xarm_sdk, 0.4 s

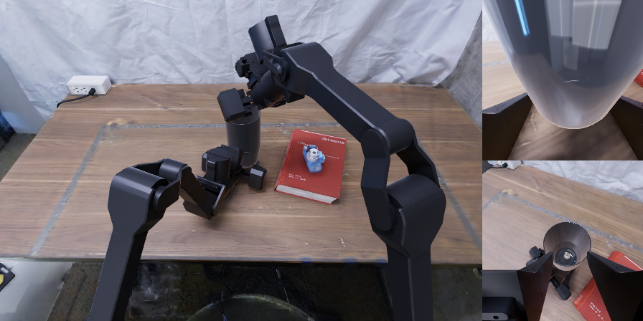R 498 0 229, 59 30 -75, 45 -89 0, 44. L 527 22 11, 88 -38 -30, -40 -92 -1, 86. Camera -67 12 638, 69 2 -73, 1 -100 -2
right.set_servo_cartesian([497.9, -0.2, 228.6, -179.7, -41.6, 26.8])
right.set_gripper_position(430)
left.set_servo_cartesian([527.1, 22.3, 11.2, -179.0, -72.5, -24.3])
left.set_gripper_position(850)

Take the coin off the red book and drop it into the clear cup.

right.set_servo_cartesian([494.7, -2.0, 231.7, -179.7, -41.6, 26.4])
right.set_gripper_position(434)
left.set_servo_cartesian([510.7, 28.9, 12.3, -179.0, -72.5, -24.3])
